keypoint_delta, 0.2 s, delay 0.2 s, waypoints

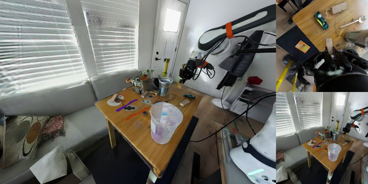R 351 294 621, -31 94 -12, -92 -33 -20, 25. Camera 371, 1 54 84, 100 -1 0

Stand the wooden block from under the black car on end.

R516498463461486557511505555
